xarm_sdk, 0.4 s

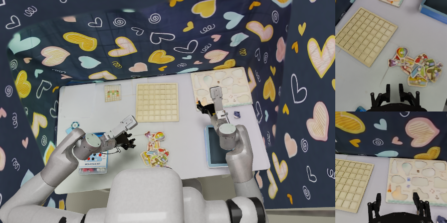R 463 -245 156, 81 8 -58, 12 -99 3, 70. L 335 111 139, 31 -48 -82, -86 -50 -3, 19. Camera 27 -40 1206, 36 -2 -93, -9 -100 -2
right.set_servo_cartesian([463.0, -244.7, 155.9, 177.2, -54.8, 9.2])
right.set_gripper_position(850)
left.set_servo_cartesian([335.2, 111.0, 139.0, -177.9, -34.5, -60.9])
left.set_gripper_position(232)

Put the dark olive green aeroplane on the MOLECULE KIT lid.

left.set_servo_cartesian([290.0, 67.9, 133.5, -177.1, -24.2, -85.3])
left.set_gripper_position(225)
